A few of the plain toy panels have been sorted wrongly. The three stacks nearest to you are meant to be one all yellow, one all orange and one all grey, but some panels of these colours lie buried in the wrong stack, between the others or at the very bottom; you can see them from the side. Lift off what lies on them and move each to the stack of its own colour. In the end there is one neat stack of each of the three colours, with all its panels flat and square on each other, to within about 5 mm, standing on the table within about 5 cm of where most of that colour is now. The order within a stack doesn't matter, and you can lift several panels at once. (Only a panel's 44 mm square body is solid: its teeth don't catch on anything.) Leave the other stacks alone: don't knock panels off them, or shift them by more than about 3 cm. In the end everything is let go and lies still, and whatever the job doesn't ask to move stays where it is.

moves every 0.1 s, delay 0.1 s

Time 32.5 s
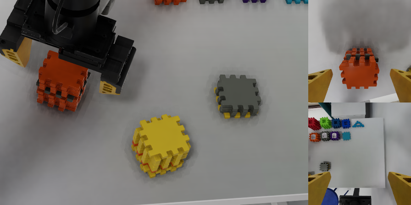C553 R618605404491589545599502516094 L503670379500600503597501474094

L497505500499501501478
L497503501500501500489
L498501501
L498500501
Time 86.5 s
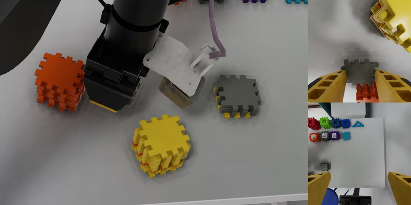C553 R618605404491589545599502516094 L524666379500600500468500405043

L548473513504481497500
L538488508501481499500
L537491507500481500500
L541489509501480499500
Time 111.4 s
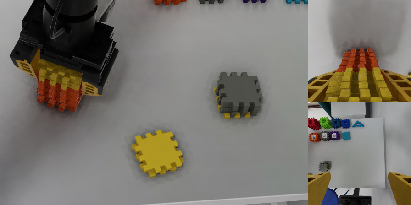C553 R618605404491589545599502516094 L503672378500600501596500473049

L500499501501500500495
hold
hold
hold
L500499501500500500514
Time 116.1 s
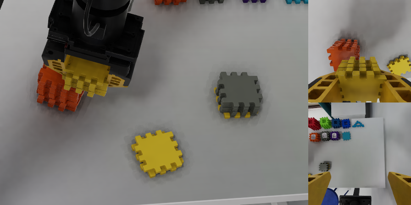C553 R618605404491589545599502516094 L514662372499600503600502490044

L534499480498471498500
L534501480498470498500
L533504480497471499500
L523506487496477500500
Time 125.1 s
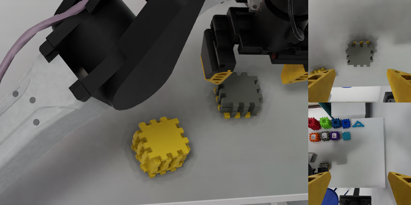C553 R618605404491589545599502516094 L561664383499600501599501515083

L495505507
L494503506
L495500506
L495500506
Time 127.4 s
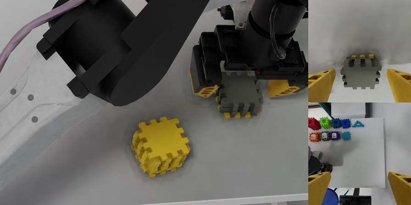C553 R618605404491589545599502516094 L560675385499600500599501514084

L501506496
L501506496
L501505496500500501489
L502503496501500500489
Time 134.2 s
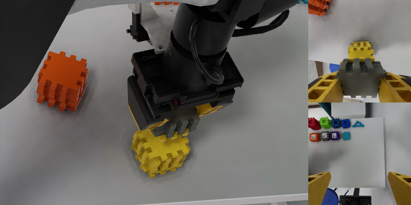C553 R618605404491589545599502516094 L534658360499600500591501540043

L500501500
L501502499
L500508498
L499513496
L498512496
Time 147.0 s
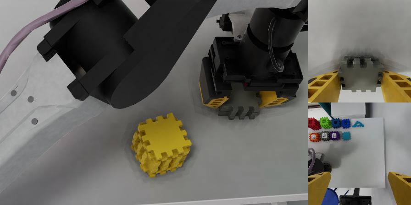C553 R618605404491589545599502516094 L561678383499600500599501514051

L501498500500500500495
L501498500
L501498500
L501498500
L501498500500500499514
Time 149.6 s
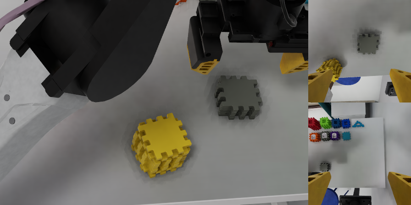C553 R618605404491589545599502516094 L556655379500600501599500514093

L495498496
L495498496
L496497497
L497496498
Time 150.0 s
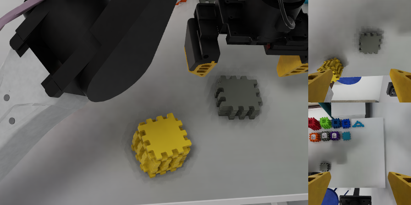C553 R618605404491589545599502516094 L555656378499600500599501514093

L499495499
L500496500
hold
hold
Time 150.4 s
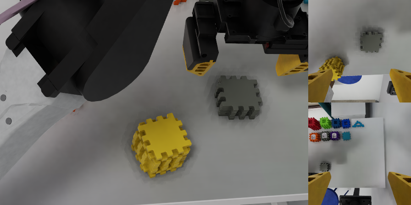C553 R618605404491589545599502516094 L554654378499600500599501514093

hold
hold
hold
hold
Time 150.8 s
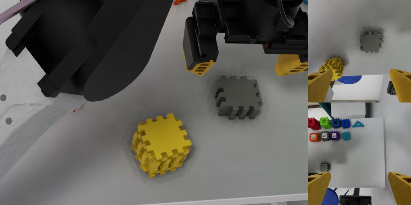C553 R618605404491589545599502516094 L554654378499600500599501514093

hold
hold
hold
hold
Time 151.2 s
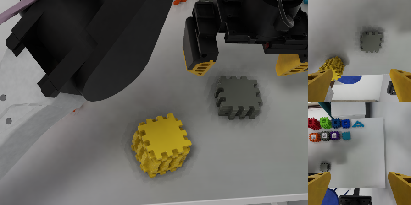C553 R618605404491589545599502516094 L554654378499600500599501514093

hold
hold
hold
hold
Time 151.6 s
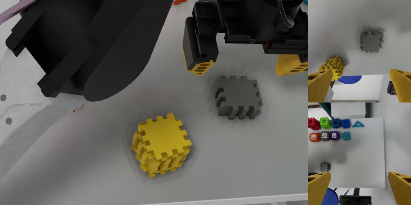C553 R618605404491589545599502516094 L554654378499600500599501514093

done
